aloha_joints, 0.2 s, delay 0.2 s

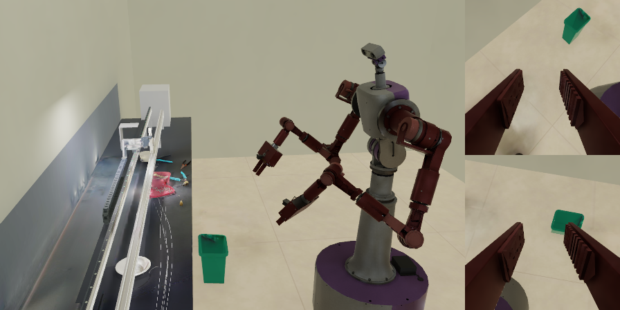R joints 125 -83 -93 -105 12 93 -5, 570 -259 -3, 57 11 -81, 21 -98 2, 38. L joints 58 70 -67 -112 -36 83 11, 529 295 8, 45 -42 -79, -70 -72 -2, 35. Base. Camera 826 1808 848, -6 -94 -34, -100 6 0
[1.020, 1.221, -1.171, -1.946, -0.630, 1.441, 0.185, 0.38, 2.181, -1.453, -1.629, -1.838, 0.209, 1.618, -0.091, 0.42, 0.000, 0.000, 0.000]

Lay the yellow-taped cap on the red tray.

[0.731, 1.215, -1.146, -1.958, -0.947, 1.721, 0.265, 0.37, 2.347, -1.561, -1.686, -1.919, 0.166, 1.909, -0.079, 0.41, 0.000, 0.000, 0.000]
